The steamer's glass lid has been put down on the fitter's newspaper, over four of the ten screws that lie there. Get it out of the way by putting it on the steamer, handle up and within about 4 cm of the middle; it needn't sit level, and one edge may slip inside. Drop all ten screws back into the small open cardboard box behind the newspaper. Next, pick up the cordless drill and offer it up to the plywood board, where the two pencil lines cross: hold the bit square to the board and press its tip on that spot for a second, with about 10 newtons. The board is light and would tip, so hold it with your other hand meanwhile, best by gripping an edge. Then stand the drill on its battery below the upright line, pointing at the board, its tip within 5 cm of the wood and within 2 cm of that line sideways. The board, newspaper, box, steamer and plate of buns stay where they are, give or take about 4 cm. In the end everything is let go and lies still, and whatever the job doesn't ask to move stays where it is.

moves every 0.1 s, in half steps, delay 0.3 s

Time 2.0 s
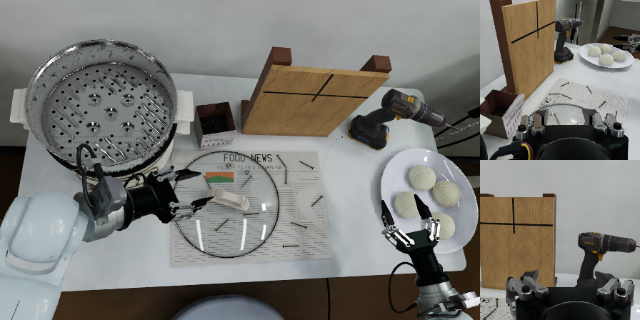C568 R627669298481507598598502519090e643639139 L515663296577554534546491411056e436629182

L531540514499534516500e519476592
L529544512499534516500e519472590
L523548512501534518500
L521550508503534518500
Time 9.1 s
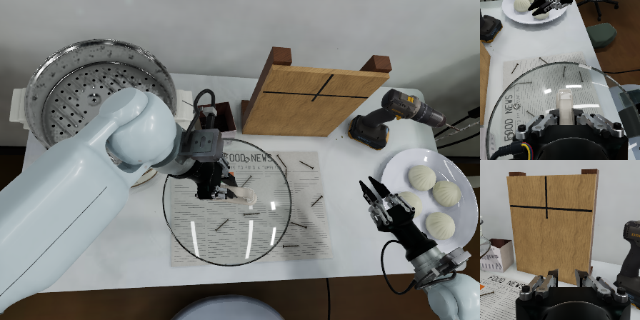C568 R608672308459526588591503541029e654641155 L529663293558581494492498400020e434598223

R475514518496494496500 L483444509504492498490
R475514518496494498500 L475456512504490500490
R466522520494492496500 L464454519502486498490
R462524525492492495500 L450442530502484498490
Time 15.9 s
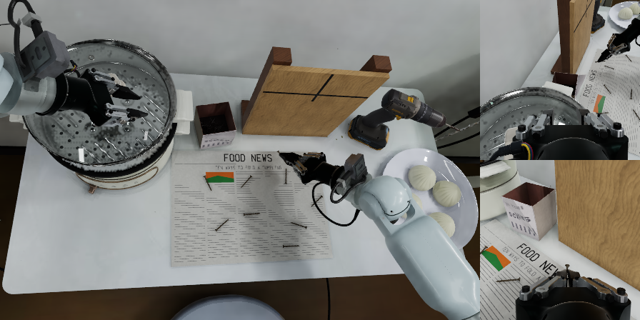C568 R565700332444562554573506568006e648643212 L482646327557575532545504411037e424582214

R469458506505504508495 L563532461500508498500
R477468506506502506495 L542522473
R475470506506502506495 L540524471498504498500
R473466510506504506495 L548528470500504498500
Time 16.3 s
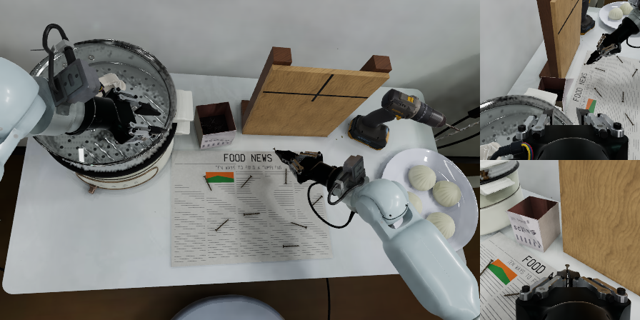C568 R561696332443559557574508566006e648644211 L492651322559574531541504409037e424583213

R465460509506502506495e495500510 L559536462500506498500
R473468506504502506495e503494512 L540526471
R475468508506500504495 L538526471498504500500
R473466512506502502495 L548530470498506500500
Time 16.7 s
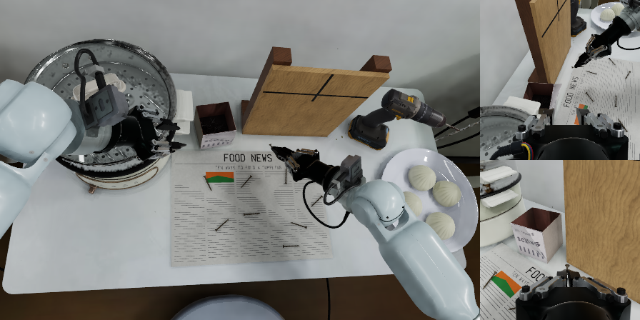C568 R557692333442555560575509565006e646644211 L501655317561573530539505408037e424586211

R465462511506502504495 L561538461498508498500
R469468508506500504495 L544526473e504522500
R473470510506500504495 L542526471e506522500
R469468514506502504495e495494520 L550528472500504498500
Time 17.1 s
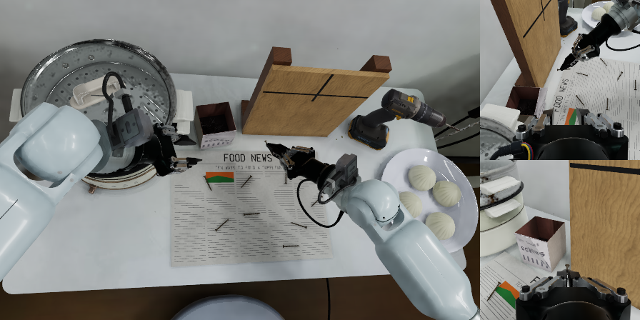C568 R553688333442553562576509564006e646644212 L510661311562573528536505407037e424588211

R461462515506502504495e492492523 L565536461498508498500
R471470510 L542526473
R473470512 L540526473498504500500
R467472514506500502495 L548532470500504500500
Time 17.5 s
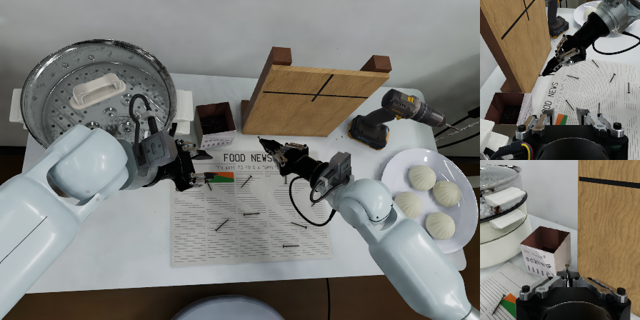C568 R548685335442551563577509564006e643645214 L519666306563573526534504406037e425592212

R461466517506500502495 L563540459498508500500
R473476512e494492522 L542528469
R473476514504500502495e496488526 L538526473
R471478518506500500495 L546534471500504500500
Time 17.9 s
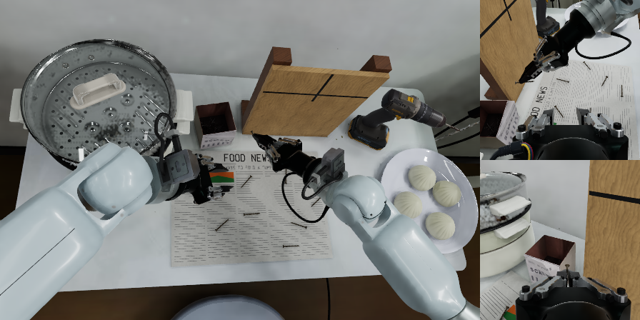C568 R542682336441549564577508564006e641644217 L528672301564573524531504405037e427595213

R466474522 L561542459498508500500
R471476514 L540528471
R473478516504500498495 L540526473498504500500
R468484520506500496495e488486531 L546534471500504500500
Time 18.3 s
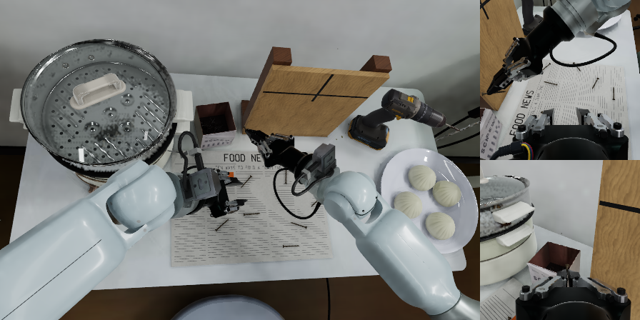C568 R537680338441548565577507564006e639643220 L537677296565573522528504404037e429598216

R460478521506498498495e485482537 L559542458498506500500
R473480516 L538530469
R475482518504498500495 L538528473498506500500
R468490522504498498495 L544536471
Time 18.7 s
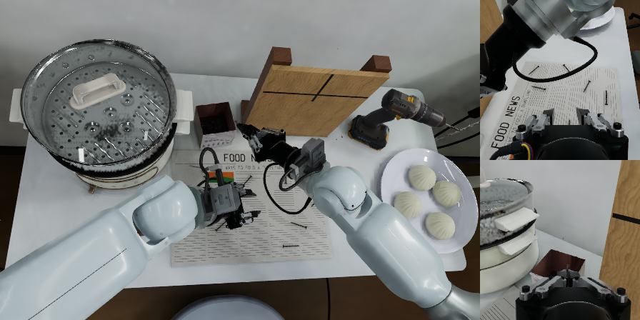C568 R532678341442548566576504564006e636642224 L546683291565573521526504404037e432602218

R460488523504496496495 L557544462496506500500
R469484516e489480533 L538532471496506502500
R473490518504498496495e491476535 L534530476
R476500524505496492495 L542538475498504502500
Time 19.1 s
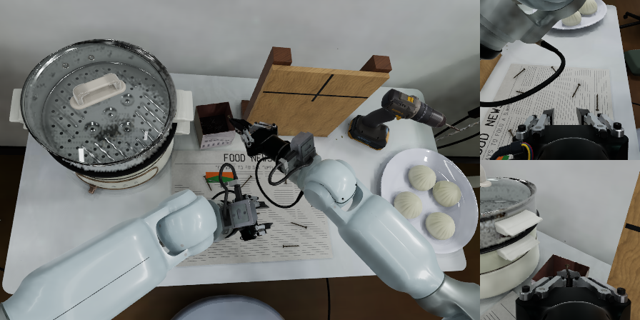C568 R527678344442549566576501565006e633640229 L555689285566573518523504403037e436607221

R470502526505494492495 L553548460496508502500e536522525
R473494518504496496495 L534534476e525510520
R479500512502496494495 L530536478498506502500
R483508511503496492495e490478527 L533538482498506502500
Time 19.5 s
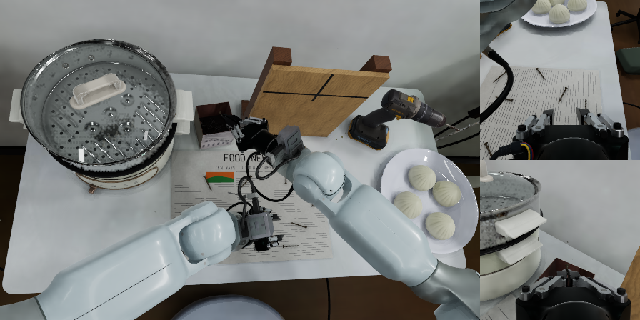C568 R522680347443550565574497567006e630637235 L564696280566574515519502402037e442611224

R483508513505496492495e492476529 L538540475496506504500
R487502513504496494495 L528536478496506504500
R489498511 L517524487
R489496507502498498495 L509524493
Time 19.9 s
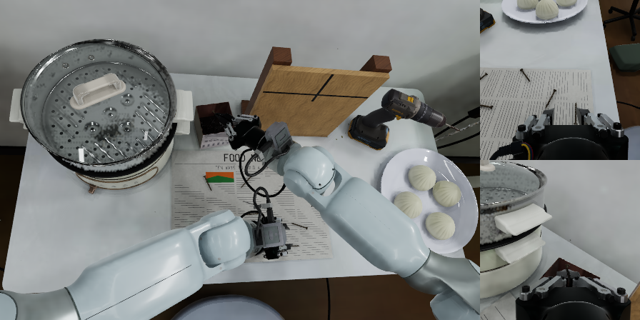C568 R519683348444553564571493570006e626634239 L571703276566575511515501401037e447615228

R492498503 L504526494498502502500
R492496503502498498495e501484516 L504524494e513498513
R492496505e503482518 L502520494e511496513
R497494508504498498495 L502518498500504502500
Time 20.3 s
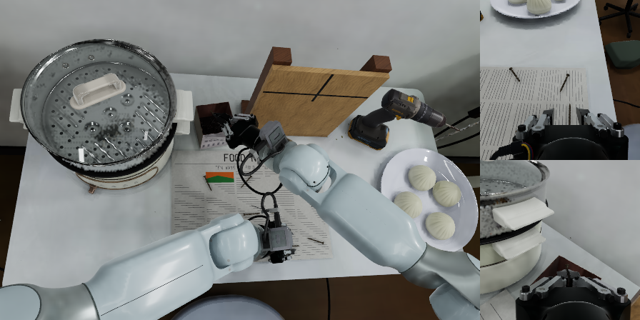C568 R518685350444554563570490570006e625632242 L574708274565576509513500401037e451617229

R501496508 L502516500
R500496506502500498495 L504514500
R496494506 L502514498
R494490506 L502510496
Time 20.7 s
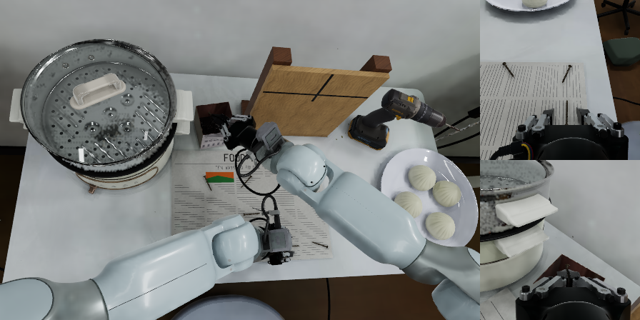C568 R517687349444554563569488571006e625631243 L575712273564576507512499401037e453617231

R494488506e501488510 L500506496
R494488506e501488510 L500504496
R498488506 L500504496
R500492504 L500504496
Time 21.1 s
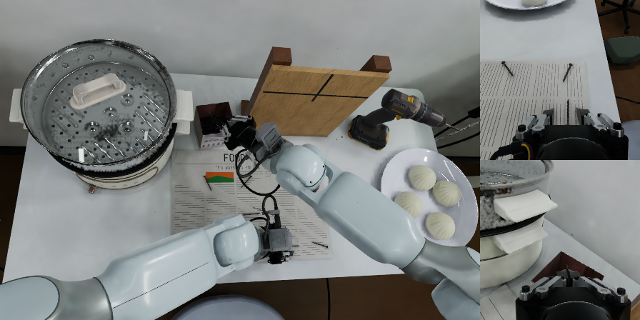C568 R518688349445555563569488571006e625630244 L575713273564576507511500401037e454617232

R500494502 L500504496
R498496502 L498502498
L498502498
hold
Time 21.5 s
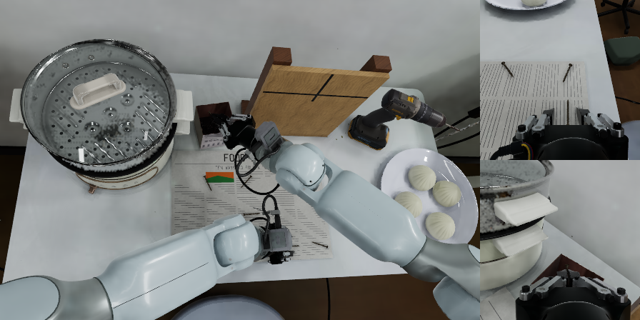C568 R517687350445555563569487571006e625629245 L575713273564576507511500401037e454617232

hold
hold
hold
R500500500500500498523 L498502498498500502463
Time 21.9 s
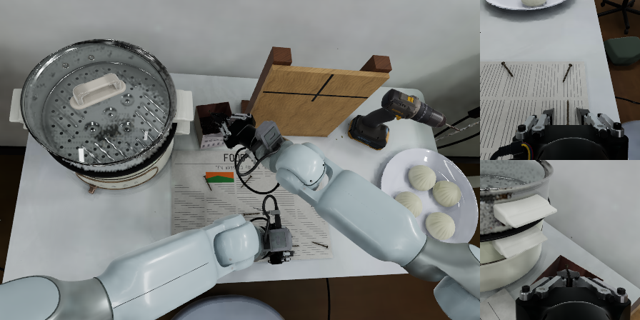C568 R517687350445554563569487571006e625629245 L575713273564576507511500401037e454618232

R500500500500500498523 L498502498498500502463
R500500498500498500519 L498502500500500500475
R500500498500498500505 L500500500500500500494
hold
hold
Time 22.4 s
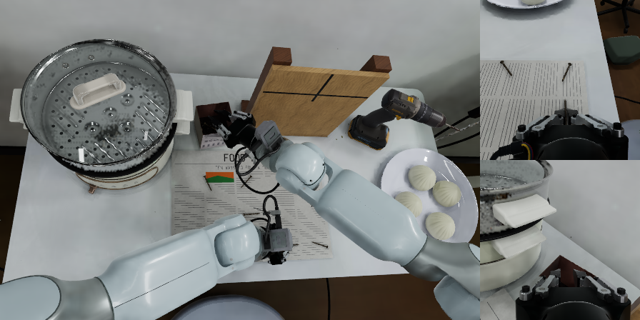C568 R517686350445554563569487571025e625629245 L575714273564577507511499401005e454618232

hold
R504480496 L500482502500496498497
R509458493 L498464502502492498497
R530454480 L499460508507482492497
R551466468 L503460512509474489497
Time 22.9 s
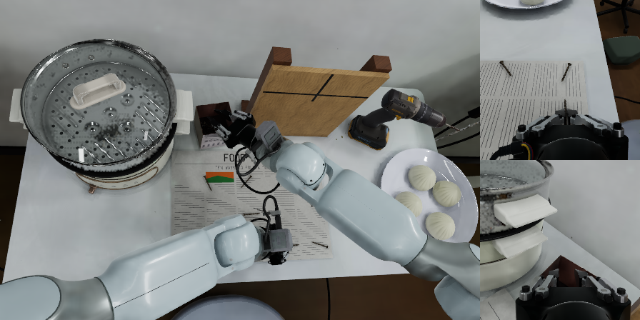C568 R517686350445555563568487572027e626629245 L575714272564577506511499401005e454618231

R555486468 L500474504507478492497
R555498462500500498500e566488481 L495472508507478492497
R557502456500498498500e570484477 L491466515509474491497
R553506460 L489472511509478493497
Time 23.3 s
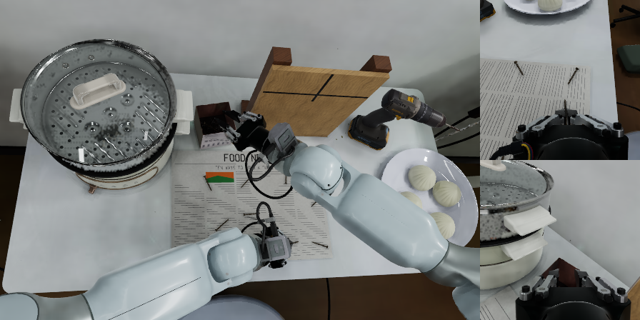C568 R523679345444554563568486572027e635628243 L573709273564575518525502403005e449619226

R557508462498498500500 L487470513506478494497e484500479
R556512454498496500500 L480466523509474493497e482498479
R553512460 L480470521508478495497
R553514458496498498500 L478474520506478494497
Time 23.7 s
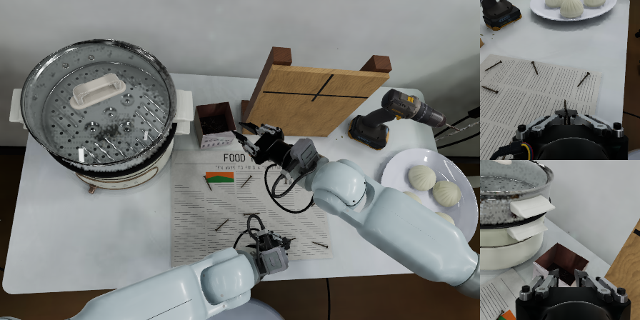C568 R532678337444555562567486573027e647626238 L570705275563571532541506409005e445621219

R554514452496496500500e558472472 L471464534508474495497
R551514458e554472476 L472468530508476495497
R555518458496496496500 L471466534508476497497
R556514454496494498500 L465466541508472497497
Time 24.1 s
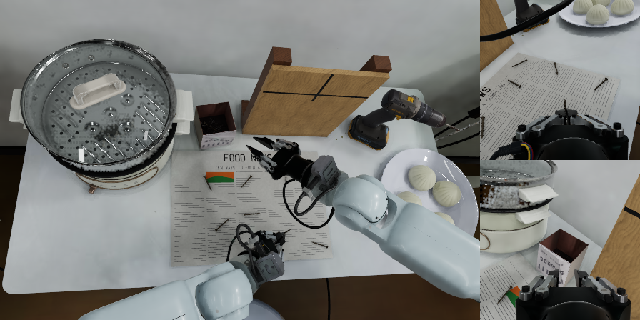C568 R542680329442556560565487575027e657623232 L565701279557568546556509418005e442622215

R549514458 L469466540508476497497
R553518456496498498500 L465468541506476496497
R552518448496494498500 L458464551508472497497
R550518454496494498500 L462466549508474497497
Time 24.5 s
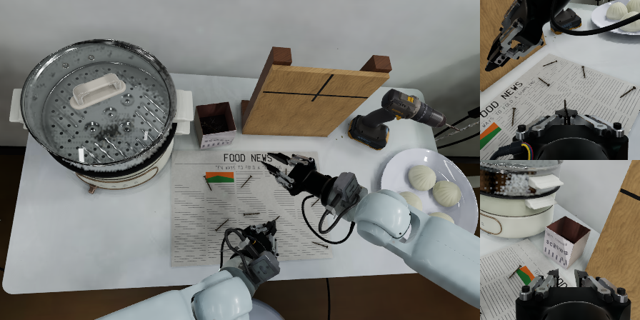C568 R551682320441557557562488577027e667618227 L558696286548564559570513430005e441623210

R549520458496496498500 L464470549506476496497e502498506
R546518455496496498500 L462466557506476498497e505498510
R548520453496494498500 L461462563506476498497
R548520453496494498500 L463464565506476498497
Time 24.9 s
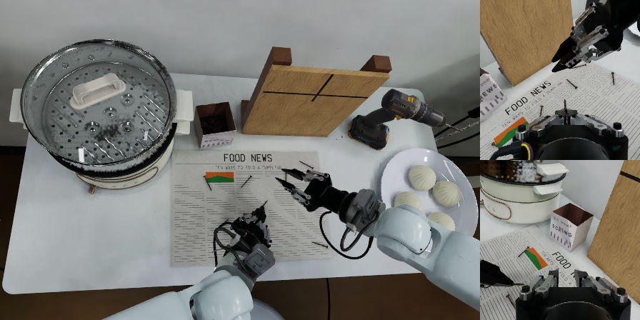C568 R560684312439559554559489580027e675613220 L549692294537562570582514444005e441625208

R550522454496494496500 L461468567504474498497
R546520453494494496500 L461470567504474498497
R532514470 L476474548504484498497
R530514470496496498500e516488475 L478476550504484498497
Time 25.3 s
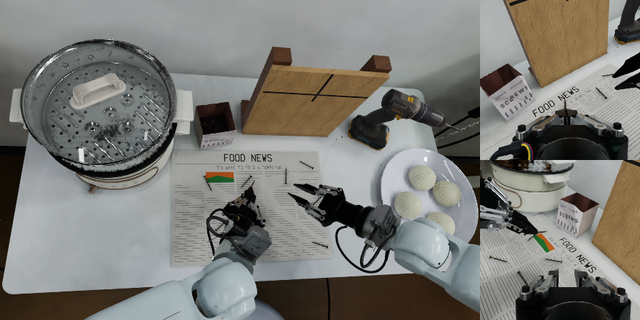C568 R569688303438561550556490582027e681608215 L541688304524560576590516459005e443626210

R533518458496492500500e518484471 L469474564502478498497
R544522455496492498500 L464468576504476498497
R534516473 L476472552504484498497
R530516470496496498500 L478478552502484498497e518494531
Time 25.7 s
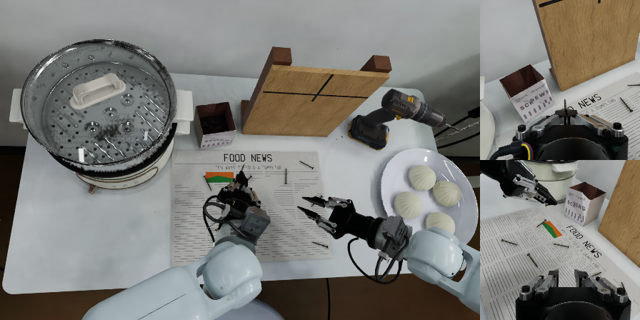C568 R575690296437563545552491585027e684604210 L535686314514560579594516471005e446628212

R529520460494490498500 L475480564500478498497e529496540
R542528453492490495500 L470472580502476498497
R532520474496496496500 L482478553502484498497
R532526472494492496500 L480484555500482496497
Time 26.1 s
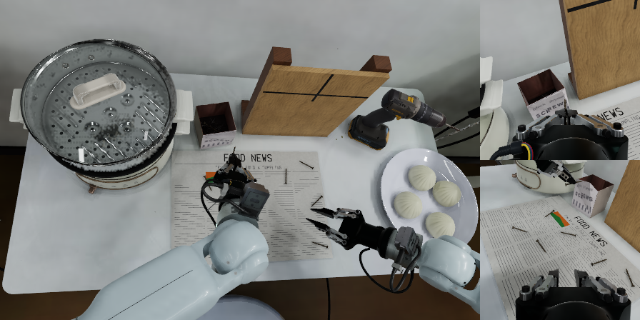C568 R581693289435565541548492588027e687600206 L529683324503560580597516484005e451628217

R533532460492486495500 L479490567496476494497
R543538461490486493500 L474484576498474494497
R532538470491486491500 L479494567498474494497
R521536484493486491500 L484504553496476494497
